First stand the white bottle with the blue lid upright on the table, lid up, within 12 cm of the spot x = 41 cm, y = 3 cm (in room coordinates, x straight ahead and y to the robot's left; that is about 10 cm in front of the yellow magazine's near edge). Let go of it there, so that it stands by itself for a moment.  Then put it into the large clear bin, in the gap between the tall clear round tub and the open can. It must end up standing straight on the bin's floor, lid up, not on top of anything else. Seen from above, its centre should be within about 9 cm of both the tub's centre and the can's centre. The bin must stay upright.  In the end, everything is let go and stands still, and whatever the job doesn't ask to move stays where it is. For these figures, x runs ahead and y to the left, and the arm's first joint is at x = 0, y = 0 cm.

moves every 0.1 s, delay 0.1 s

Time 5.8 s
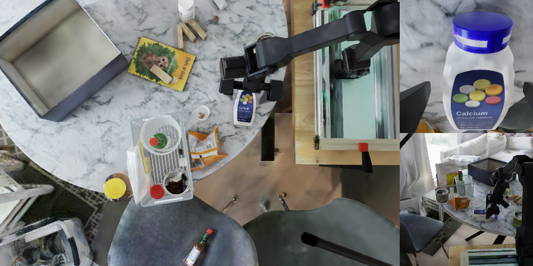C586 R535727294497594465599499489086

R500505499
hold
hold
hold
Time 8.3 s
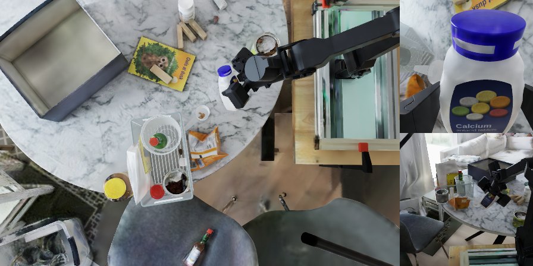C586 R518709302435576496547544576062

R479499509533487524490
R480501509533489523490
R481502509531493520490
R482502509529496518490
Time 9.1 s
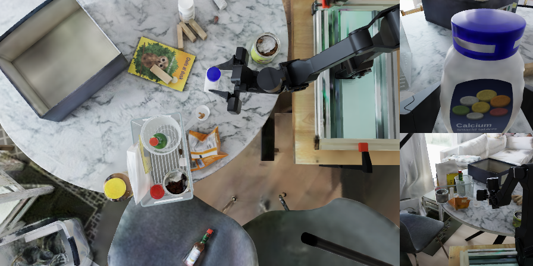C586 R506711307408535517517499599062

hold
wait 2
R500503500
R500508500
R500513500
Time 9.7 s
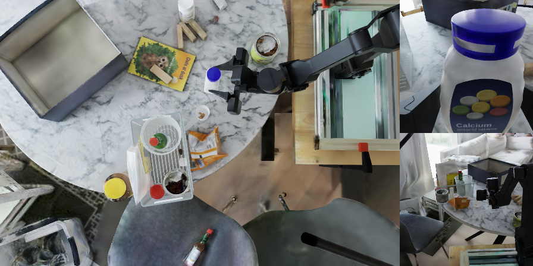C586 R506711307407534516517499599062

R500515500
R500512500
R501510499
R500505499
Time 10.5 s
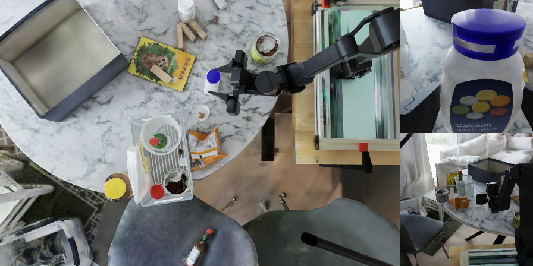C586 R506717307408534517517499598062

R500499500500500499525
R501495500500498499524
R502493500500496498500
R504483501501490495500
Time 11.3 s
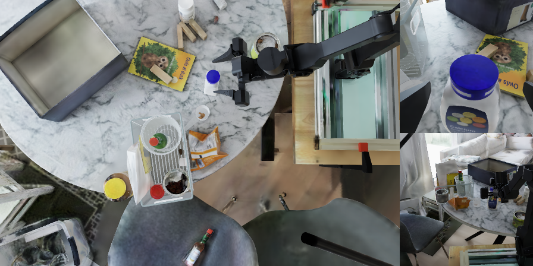C586 R509704309413548489486496599086

R515472504502465484500
R509483502502479490500
R504493500501493497500
hold
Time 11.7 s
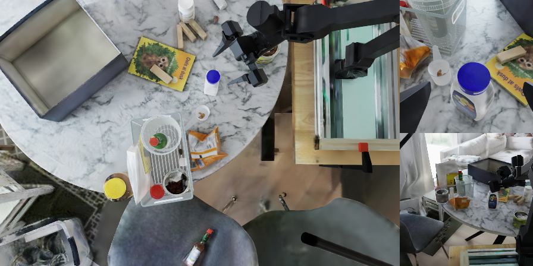C586 R513696310427559466456498590086

R501502500
hold
hold
R498503499500500500474
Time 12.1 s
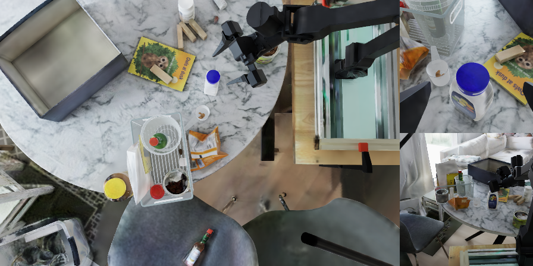C586 R513697310427560466457498590086

R495504497500499500474
R492507494500498500487
R490510492500498500508
R488510491500498500500
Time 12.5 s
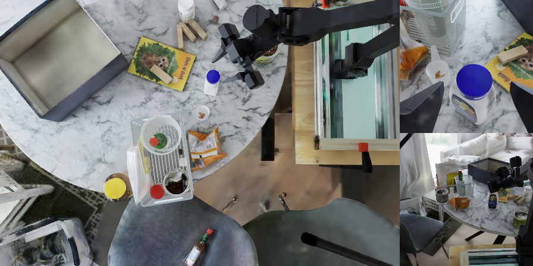C586 R510699308428560465455498589062

R488510491500498499500
R492506495
R497502499
hold
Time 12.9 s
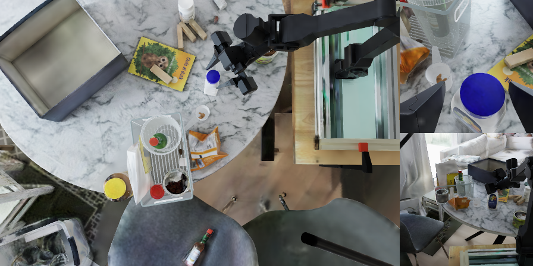C586 R507702306429560464453498588059

hold
hold
hold
R500499500500500501460
R500500499500500501460
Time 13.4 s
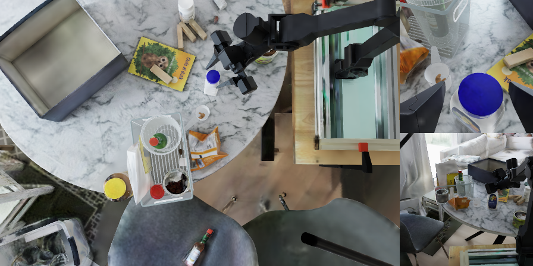C586 R507702306429560464453498588046

R500501500500500500460
R500500500500500500466
R500500500500500500466
R500499500500500500466
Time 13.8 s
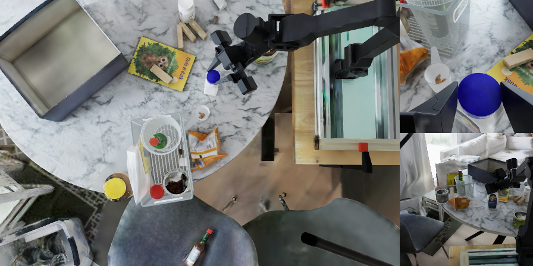C586 R507702306429560464453498588035

R500499500500506500490
R500498501500513500490
R499498502499524500490
R499498502499531500490
R499500502500530500490
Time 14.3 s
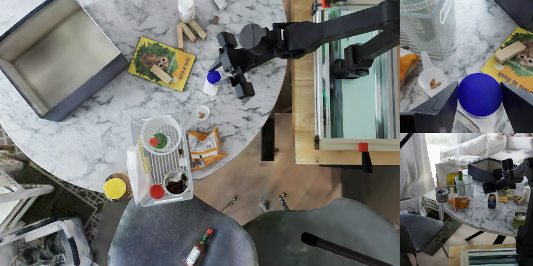C586 R507702306422560485480499598035

R500501503500527500490
R500501502500515500490
R499499501500505501490
hold
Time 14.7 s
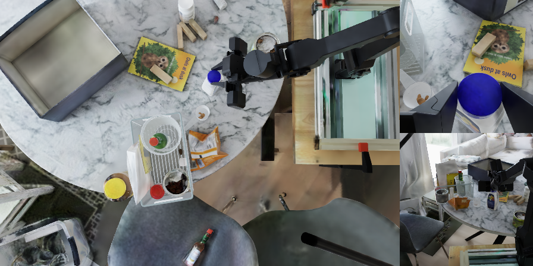C586 R507702307420560505504498600035

hold
hold
hold
R500500500500498500522
R500499500500496500522
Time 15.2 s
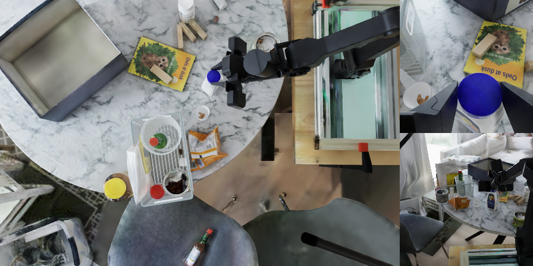C586 R507702307420560504503498600035

R500499499500485500521
R500499498500475500500
R500500497501466500500
R501500496500461501500
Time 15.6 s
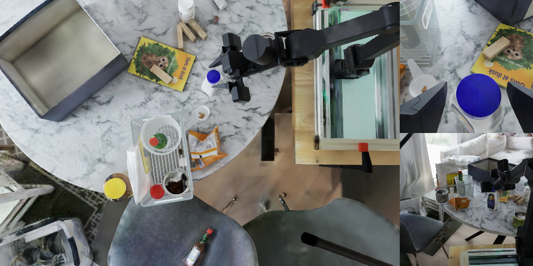C586 R507702307423560480474498596056

R501500498500475501500
R501500499500492500500
hold
hold
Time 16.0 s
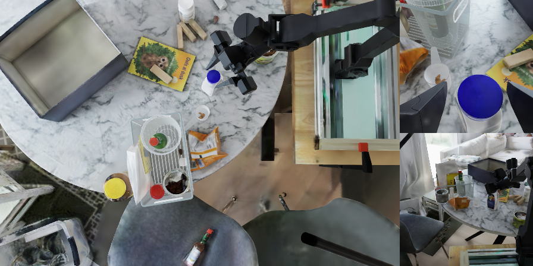C586 R507702306429560464453498588056

hold
hold
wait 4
R500501499500500500460
R499500500500500500460
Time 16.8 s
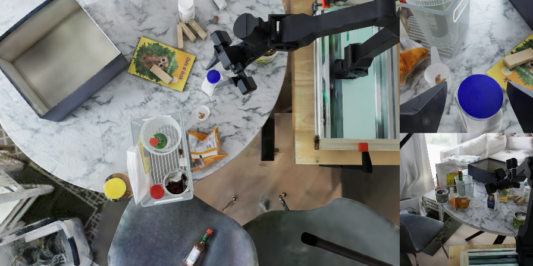C586 R507702306429560464454498589042

R500500501500500500460
R500500501500500500466
R500500500500500500466
R500500499500500500466
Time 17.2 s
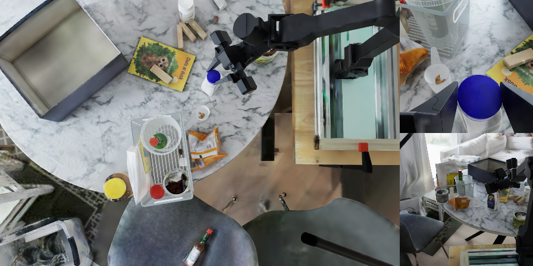C586 R507702306429560464454498589035

R500493500
R500486500
R500470487500501502490
R500458476500502503490
R501451465500502504490
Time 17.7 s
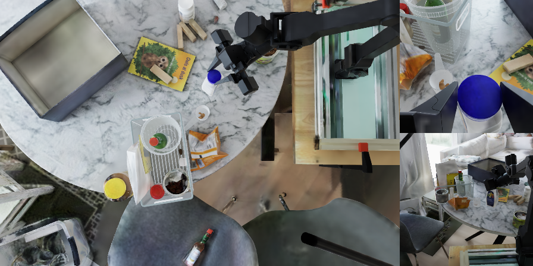C586 R507695303428560464454498589035

R501450460501503504490
R499454454501503504490
R497459451501504505490
R493468445501504505490
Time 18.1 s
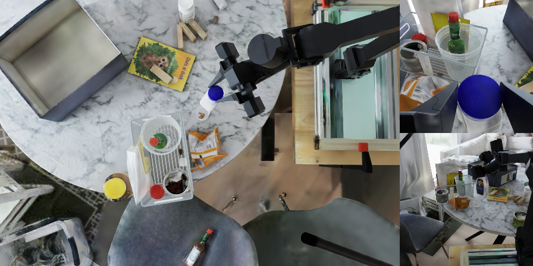C586 R507676286424556468458494590035

R490475441501504505490
R489482438501504505490
R488484437501504505490
R483487442501503505490
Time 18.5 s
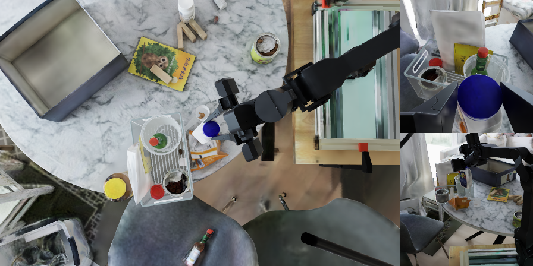C586 R503667259418551474464489592035

R480489447500503505490
R473494461500503504490
R469498470500503503490
R465501482500502503490
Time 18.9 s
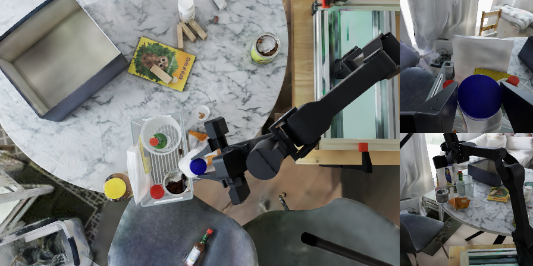C586 R495665242415547477467487594035

R465503490
R467503494
R471502494
R484500496
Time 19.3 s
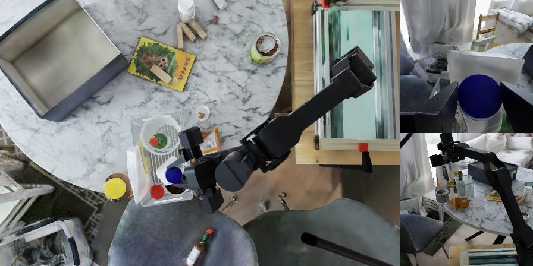C586 R480668238414545478469486594035

R496500498
hold
R501498499
R500496500
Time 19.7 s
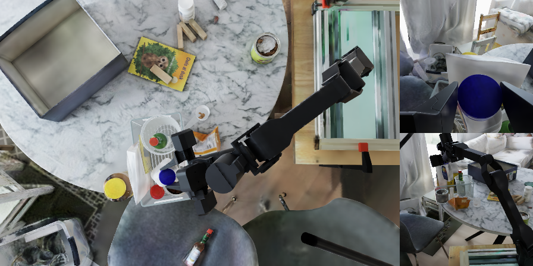C586 R478669237414546478469486594035

R500497500
R500498500
hold
hold
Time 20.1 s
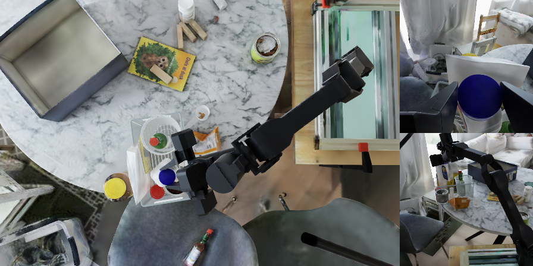C586 R478668237414545478469486594035

hold
R498504500500502500490
R496510501501504500490
R493519500502504499490
R492527499503504498490
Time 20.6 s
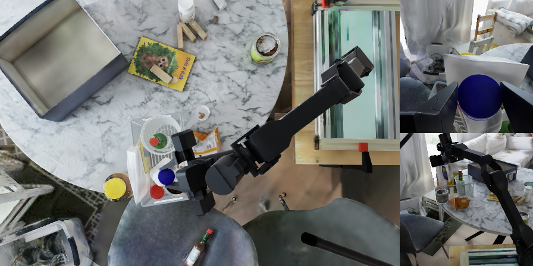C586 R477671237413546482472484595035

R492527500503503498490
R493526501502503498490
R494525501502502497490
R493522502502502498490
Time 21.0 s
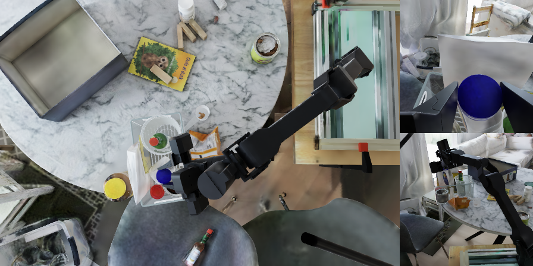C586 R475682237414549487475482595035

R494522504501503497490
R495519504500503497490
R495518504499503497490
R496517503498502498490
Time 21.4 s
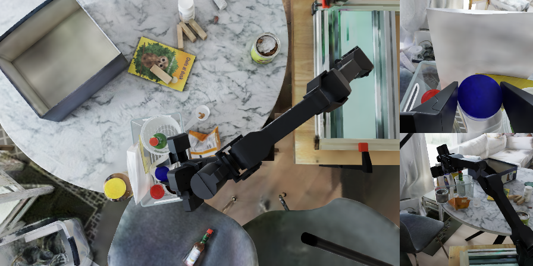C586 R473689239415552490478482596035

R496516505498503498490
R496516504498503497490
R497514502497503497490
R497515502497504497490
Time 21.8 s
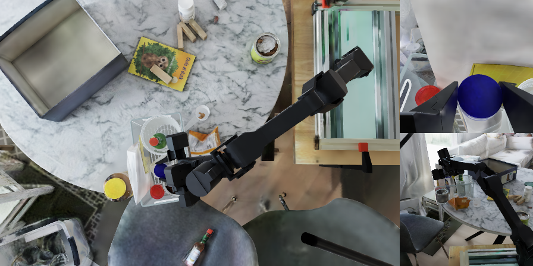C586 R471694240416554492481485597035

R498513502497504498490
R498512501497503498490
R498512501498503498490
R498511501498503498490
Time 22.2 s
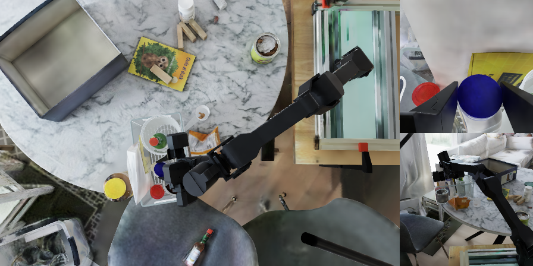C586 R471699241418556494485489598035

R499507501
R500502500
hold
hold
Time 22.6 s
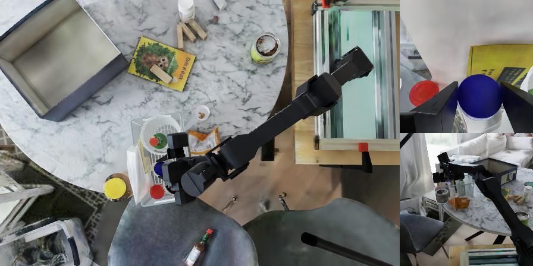C586 R470701241418557495487491599035

hold
R500500500500500500515
R500501499500500500515
R501496499500500500515
R502493498
R504485499
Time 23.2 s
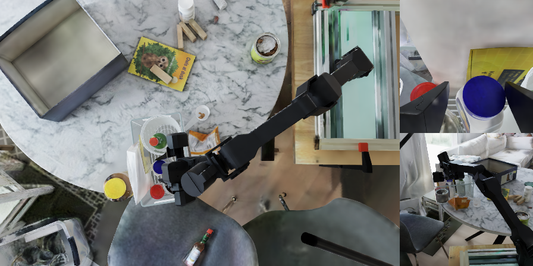C586 R470700241418557495487491599049

R506479500
R512472506
R518468512
R525467517499495499500
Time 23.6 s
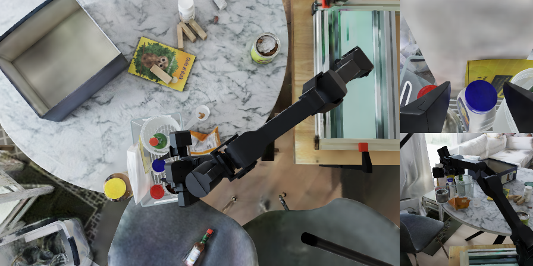C586 R475688243418557494487491599049

R530472519497490499500
R535478519496484499500
R537479519495481499500
R523488510497488500500
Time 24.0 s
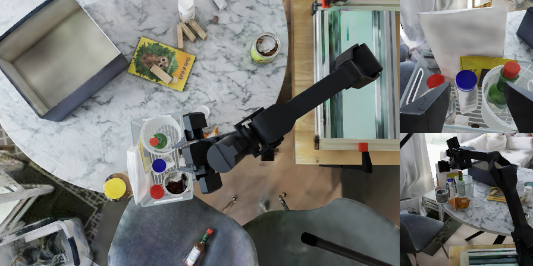C586 R488677251421557476469497595049

R508497503498496500500
R501503499
hold
hold
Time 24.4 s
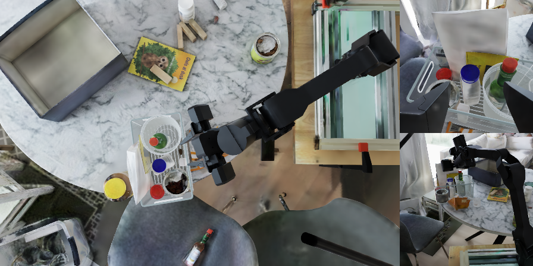C586 R490676252422556472465498594049

hold
R500502500
hold
hold
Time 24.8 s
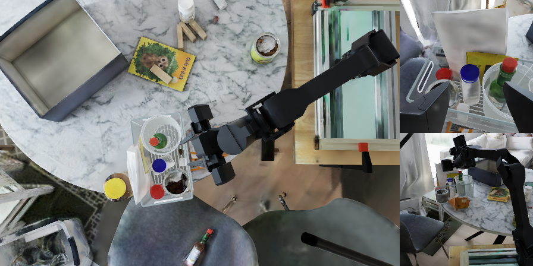C586 R490676252422556472465498594049

hold
hold
hold
hold
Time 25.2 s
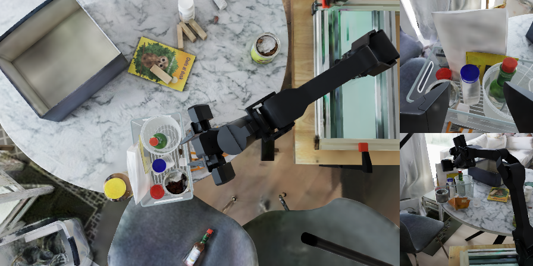C586 R490676252422556472465498594049

hold
hold
hold
hold
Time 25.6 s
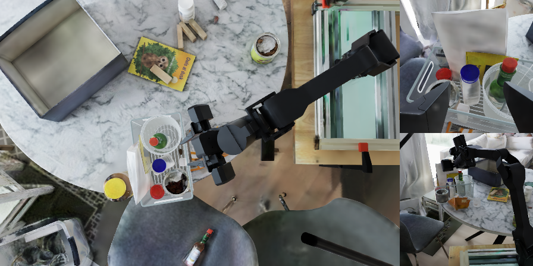C586 R490676252422556472465498594049

done
